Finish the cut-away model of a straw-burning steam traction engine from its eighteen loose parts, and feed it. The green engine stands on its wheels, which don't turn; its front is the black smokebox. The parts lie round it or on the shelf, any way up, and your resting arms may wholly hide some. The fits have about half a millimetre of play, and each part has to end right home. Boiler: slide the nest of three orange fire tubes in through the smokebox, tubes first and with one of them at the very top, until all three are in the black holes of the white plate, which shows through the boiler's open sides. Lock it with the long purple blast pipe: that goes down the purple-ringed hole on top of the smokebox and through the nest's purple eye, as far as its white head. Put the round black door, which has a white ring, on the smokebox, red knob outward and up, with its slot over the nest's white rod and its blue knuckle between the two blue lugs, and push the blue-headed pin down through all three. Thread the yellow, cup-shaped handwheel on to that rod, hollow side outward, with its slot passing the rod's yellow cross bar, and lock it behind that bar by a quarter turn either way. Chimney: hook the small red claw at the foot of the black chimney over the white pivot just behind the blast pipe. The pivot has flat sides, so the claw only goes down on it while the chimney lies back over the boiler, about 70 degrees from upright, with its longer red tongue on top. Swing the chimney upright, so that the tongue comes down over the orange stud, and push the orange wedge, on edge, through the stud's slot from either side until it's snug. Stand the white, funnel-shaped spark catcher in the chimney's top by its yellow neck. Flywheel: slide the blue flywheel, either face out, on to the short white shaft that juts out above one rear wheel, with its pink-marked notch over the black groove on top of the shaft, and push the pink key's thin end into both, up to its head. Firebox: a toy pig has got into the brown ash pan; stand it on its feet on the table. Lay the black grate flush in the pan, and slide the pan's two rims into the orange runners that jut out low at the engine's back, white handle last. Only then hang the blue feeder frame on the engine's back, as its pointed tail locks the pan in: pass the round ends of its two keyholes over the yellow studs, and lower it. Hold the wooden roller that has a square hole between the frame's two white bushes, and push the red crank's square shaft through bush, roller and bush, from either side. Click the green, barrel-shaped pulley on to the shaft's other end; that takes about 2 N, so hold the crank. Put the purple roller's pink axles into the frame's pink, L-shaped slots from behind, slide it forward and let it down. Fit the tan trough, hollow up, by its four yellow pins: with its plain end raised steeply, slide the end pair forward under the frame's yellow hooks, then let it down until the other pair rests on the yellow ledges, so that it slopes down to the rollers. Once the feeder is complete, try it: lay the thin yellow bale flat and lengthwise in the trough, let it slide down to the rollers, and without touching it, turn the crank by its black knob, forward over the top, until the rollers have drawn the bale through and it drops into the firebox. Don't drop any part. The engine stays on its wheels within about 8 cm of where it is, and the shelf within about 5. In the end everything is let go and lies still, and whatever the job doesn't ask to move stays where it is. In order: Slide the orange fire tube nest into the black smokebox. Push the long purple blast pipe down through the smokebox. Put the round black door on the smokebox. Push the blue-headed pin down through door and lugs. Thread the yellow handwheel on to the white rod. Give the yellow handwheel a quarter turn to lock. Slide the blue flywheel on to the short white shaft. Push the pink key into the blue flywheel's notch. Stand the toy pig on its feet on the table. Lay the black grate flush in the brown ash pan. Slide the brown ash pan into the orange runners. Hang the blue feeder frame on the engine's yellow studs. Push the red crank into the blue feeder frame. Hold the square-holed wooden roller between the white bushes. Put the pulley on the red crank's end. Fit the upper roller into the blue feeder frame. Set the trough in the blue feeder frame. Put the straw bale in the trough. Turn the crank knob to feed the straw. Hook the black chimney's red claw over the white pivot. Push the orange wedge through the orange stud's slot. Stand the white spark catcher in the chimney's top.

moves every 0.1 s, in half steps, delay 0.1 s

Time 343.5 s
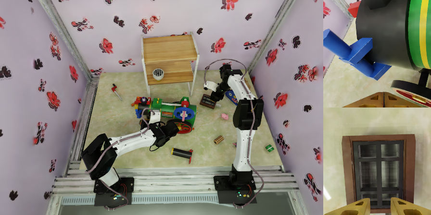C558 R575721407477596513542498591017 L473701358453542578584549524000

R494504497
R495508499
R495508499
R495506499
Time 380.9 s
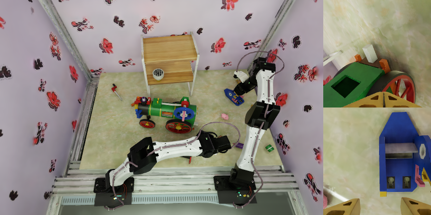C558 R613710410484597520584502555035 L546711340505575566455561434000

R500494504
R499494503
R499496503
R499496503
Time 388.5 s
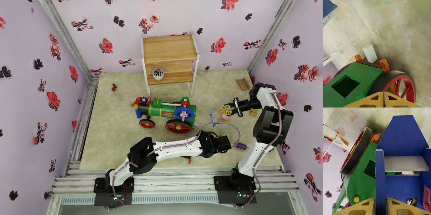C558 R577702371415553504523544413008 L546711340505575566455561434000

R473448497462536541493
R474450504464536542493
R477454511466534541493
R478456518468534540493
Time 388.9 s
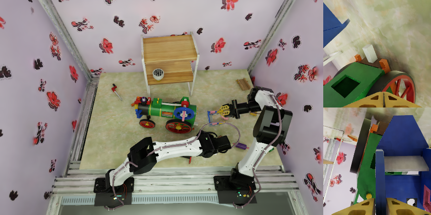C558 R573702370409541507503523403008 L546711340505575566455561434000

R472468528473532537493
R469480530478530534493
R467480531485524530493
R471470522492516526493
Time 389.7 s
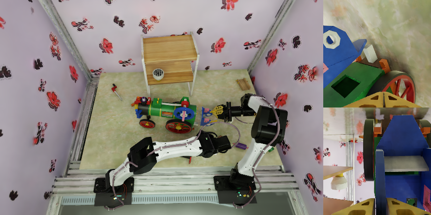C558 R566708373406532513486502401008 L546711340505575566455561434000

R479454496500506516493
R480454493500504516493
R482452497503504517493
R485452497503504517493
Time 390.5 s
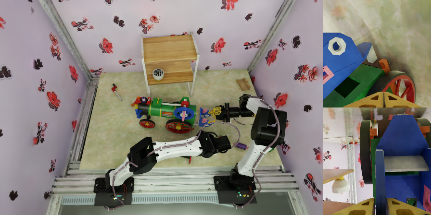C558 R565708372407533514484498401008 L546711340505575566455561434000

R484452496506500518493
R484452496506500518493
R485452497506500518493
R495452496506502518493
R504454495505502516493
R510458494503502517493
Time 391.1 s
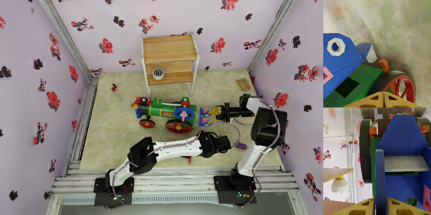C558 R565708372406532514486501401008 L546711340505575566455561434000

R512460497498504517493
R519464501497506515493
R523472503496506514493
R528478504495506512493
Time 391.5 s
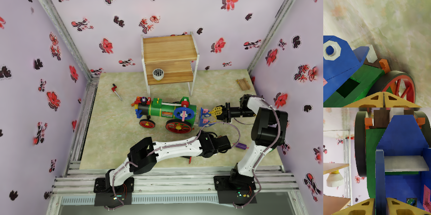C558 R564704370405529513487501401008 L546711340505575566455561434000

R535488507498506508493
R530496508497506506493
R523502507494506506493
R519502509494506506493
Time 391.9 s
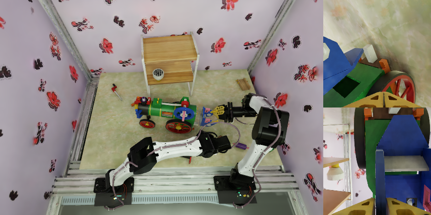C558 R566702369405527513487502401008 L546711340505575566455561434000

R520502511494506506493
R519502512494506506493
R519502512496506505493
R518502510495506503493
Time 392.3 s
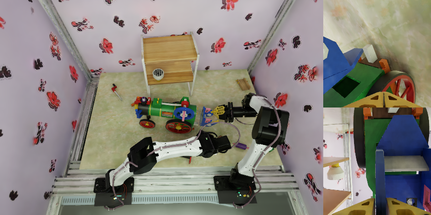C558 R567702370404526514486501401008 L546711340505575566455561434000

R510500506
R504500502
hold
hold
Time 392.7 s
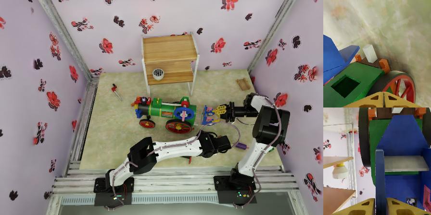C558 R569702371404525515484500401008 L546711340505575566455561434000

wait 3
R489500502
R479500503501498502493
R479500503
R476500503
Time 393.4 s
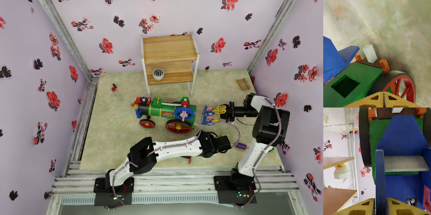C558 R568702371404525515484498401008 L546711340505575566455561434000

R474500504
R473500502
R472498500
R472494500506500499493
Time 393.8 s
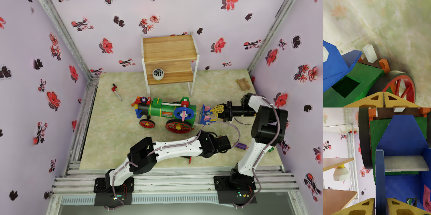C558 R565704372404524514484496401008 L546711340505575566455561434000

R472488500509500499493
R479484501511500498493
R484484500512500500493
R490486499511500498493
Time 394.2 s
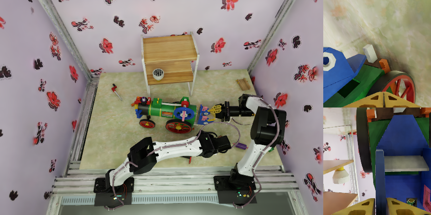C558 R563704373404524515484495401008 L546711340505575566455561434000

R490486494511498498493
R490484494511498498493
R490484494511498498493
R490486494509498499493
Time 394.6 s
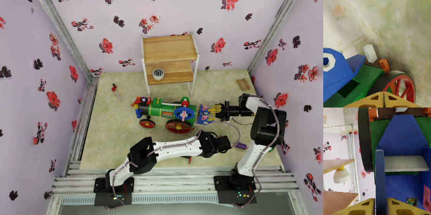C558 R563703373404525515484497401008 L546711340505575566455561434000

R494492497506498499493
hold
hold
hold
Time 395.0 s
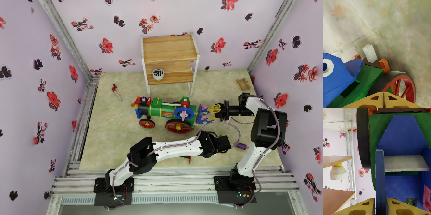C558 R562702373404524515484500401008 L546711340505575566455561434000

R497502499
R492502498
R494502497
R496500500
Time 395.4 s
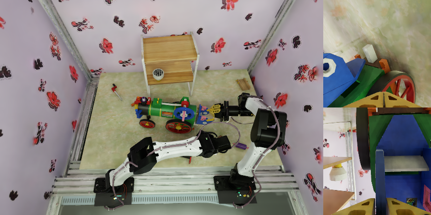C558 R561703372404525515485499401008 L546711340505575566455561434000

hold
hold
hold
hold
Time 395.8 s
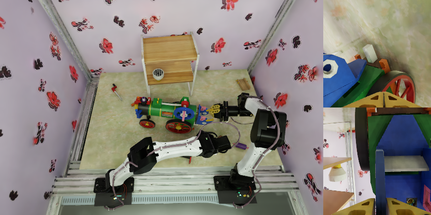C558 R561703372404525515485500401008 L546711340505575566455561434000

hold
hold
hold
R500496500
R502498499499498498493
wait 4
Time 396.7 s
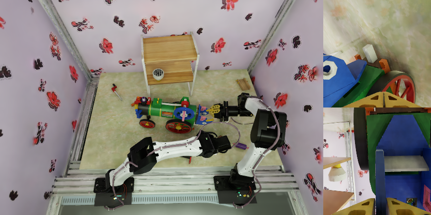C558 R561702372404525514485499401008 L546711340505575566455561434000

R501502502
R499504503501500497493
R498506501
R498508501
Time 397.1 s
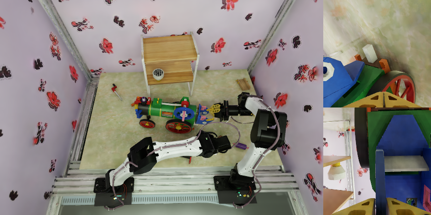C558 R561701372404525514485500401008 L546711340505575566455561434000

R497508502
R497508502
R497508502
R498506501
R499506498
R498506497
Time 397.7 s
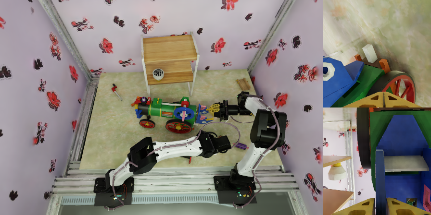C558 R561702373404525515485501401008 L546711340505575566455561434000

R497504495
R495502496
R500500500
hold
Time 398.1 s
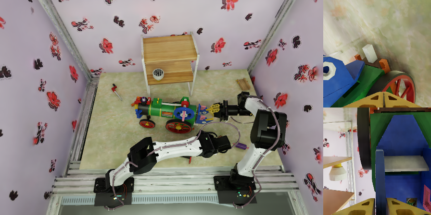C558 R561702373404525515484501401008 L546711340505575566455561434000

R502500499
hold
R507502496
R512502493497500499493
R516504491
R512502493
R512502497
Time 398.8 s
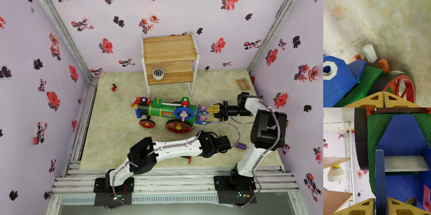C558 R560702372404526514486501401008 L546711340504575566455561434000

R512502500
R511502503
R511502503
R511502503
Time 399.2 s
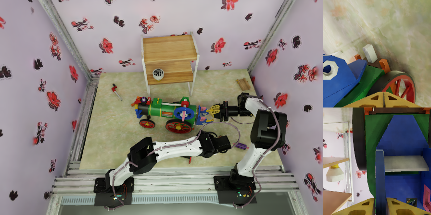C558 R561702371404526514486501401008 L546711340504575566455561434000

R509502504
R508502505
R503502505
hold
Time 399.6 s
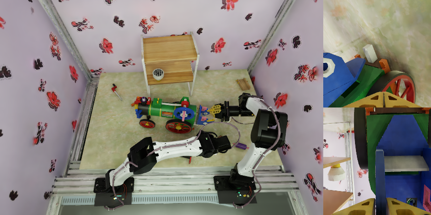C558 R562702372404526514485500401008 L546711340504575566455561434000

hold
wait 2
R494500501
R489502504
R489502504
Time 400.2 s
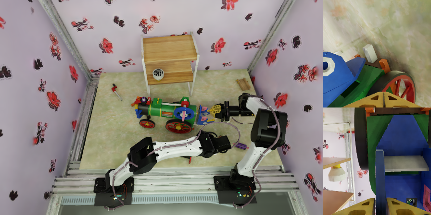C558 R562702372404526514485499401008 L546711340504575566455561434000

R490500503
R491500501
R492500498
R492500498
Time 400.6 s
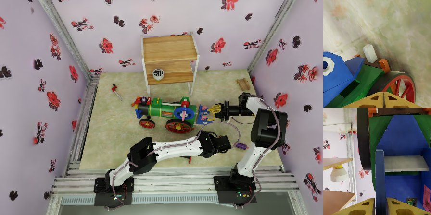C558 R562702373405526515484499401008 L546711340504575566455561434000

R492500498
R491500496
R492500495
R495498496
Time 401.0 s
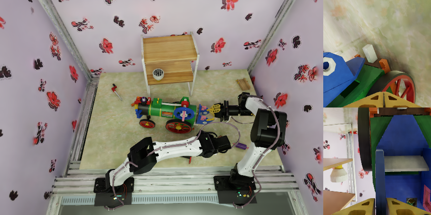C558 R561703373405526515485499401008 L546711340504575566455561434000

R498494497
R501492497
R501492497
R499492498
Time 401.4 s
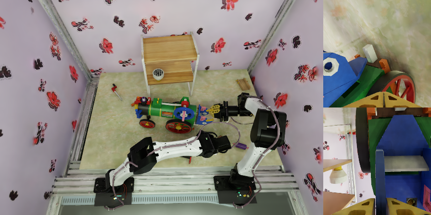C558 R561703372405526515485499401008 L546711340504575566455561434000

R499494498
hold
hold
hold
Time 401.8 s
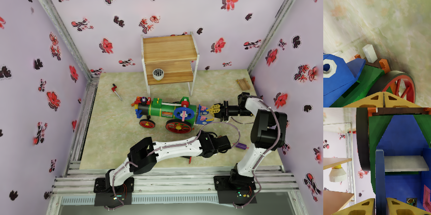C558 R561702372405526515485500401008 L546711340504575566455561434000

hold
R499500498
R500500496
hold
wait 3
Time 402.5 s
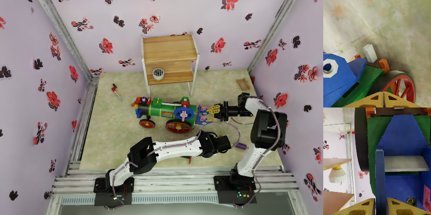C558 R561702372405526515485500401008 L546711340504575566455561434000

R500498500
R498498501
hold
hold
R497500502
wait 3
R499500503
R498500504
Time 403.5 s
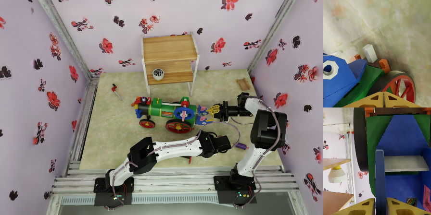C558 R561703372405526515485499401008 L546711340504575566455561434000

hold
hold
R498498501
R497498499
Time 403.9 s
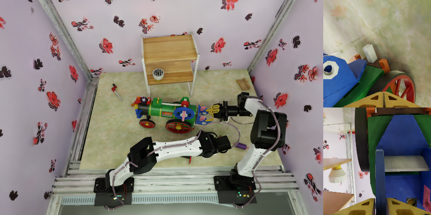C558 R560703372405526515484500401008 L546711340504575566455561434000

hold
R497500499
hold
R497500499
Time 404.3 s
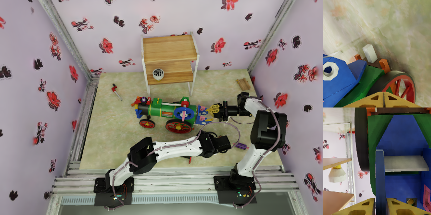C558 R560702372405526515484500401008 L546711340504575566455561434000

R496500500500498500493
R496500500
R494500501
R492502502
R489502502
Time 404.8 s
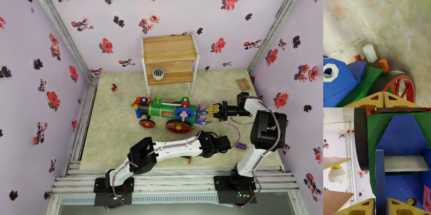C558 R559702372404525515485500401008 L546711340504575566455561434000

R489502502
R493502500
R494502501
R496502500
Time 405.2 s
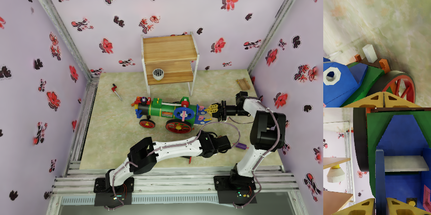C558 R558702372404525514485500401008 L546711340504575566455561434000

R500500500
hold
R502500499
hold
R501502502
R502504503
R505506504
R506510506
R505512504
R505514504502502499493
R506518506
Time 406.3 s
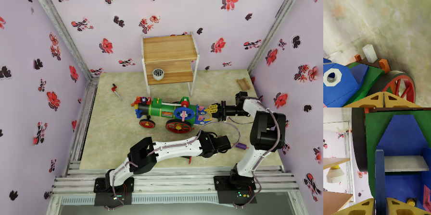C558 R558702372404525514485500401008 L546711340504575566455561434000

R505520504
R506520506
R506522506
R506520506
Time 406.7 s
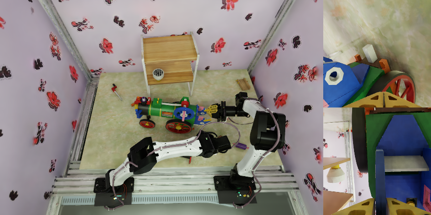C558 R558703372404524515485500401008 L546711340504575566455561434000

R505520504
R505520504
R505520504
R505520504
R505520504
R505520504
R505520504
R506514503
R506506503499500498493
R507500500
R507494500498498497493
R507494500
R507496500
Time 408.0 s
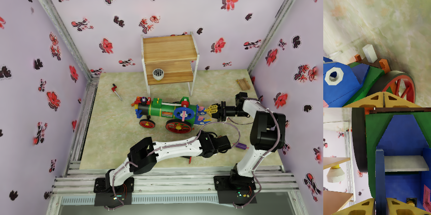C558 R558702372404524514485499401008 L546711340504575566455561434000

R508498505
R506500503
R506500503
R506500503
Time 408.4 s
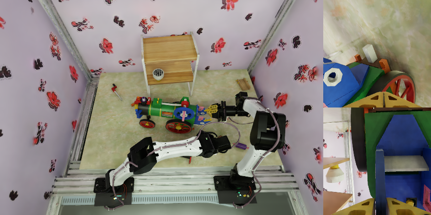C558 R558702372404525514485500401008 L546711340504575566455561434000

R505500501
R504502502
R504502502
R504502502
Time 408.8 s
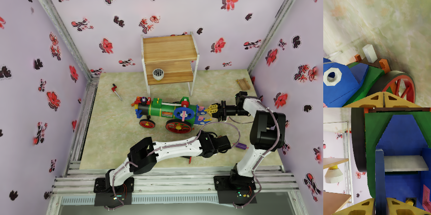C558 R558702372404526513486500401008 L546711340504575566455561434000

R504502502
R504502502
hold
R499500503
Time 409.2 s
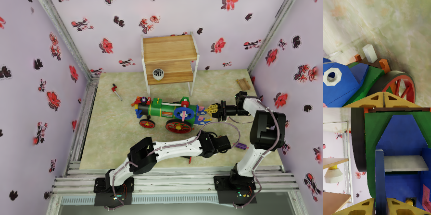C558 R558702372404526513487500401008 L546711340504575566455561434000

R496500505500500500493
R494500506
R500500500
R500500500
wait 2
R497502502
R496502505
R500504507
R502508508
R502510508
R502512508501502502493
R501514506
R501518506
R500520507
R500522507
R500526507
R501528506
R501528506
R501526506
R501526506
R501526506
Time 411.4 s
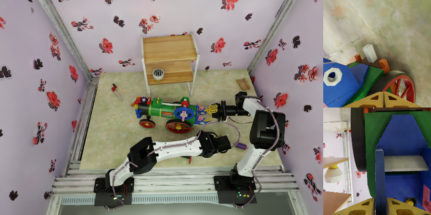C558 R558702372404524513487500401008 L546711340504575566455561434000

R501526506
R500500500500500500493
R500500500
hold
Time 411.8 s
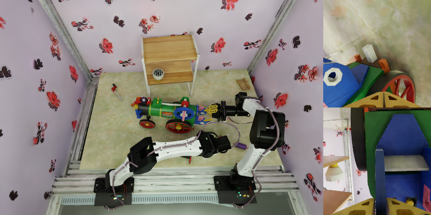C558 R558702372404523514486500401008 L546711340504575566455561434000

hold
R506500503
R510500506498502497493
R510500506
R510500506
R510500506
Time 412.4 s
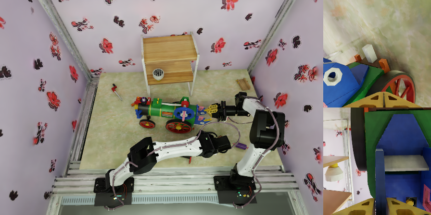C558 R558702372404523513486500401008 L546711340504575566455561434000

R510500506
R510500506
R510500506
R509500504
R509500504
R509500504
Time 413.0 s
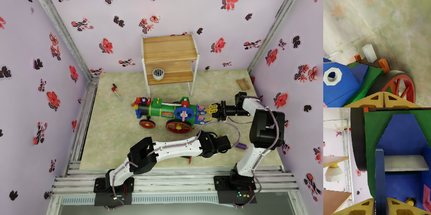C558 R558702372404523513487499401008 L546711340504575566455561434000

R509500504
R509498504
R509498504
R509498504
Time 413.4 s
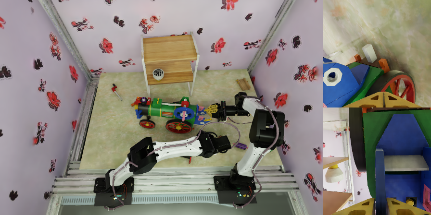C558 R558703372404523513487498401008 L546711340504575566455561434000

R503498505504500495493
R498498508504500495493
R498498508504500495493
R495498508504498495493
R500500500500500500493
hold
R496500498
hold
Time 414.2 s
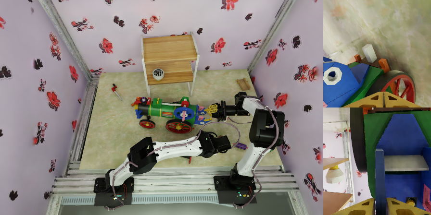C558 R558703373404524513487498401008 L546711340504575566455561434000

hold
R496496500502500499493
R495496503503502498493
R498498504
R501500502
R500502500
R500504500
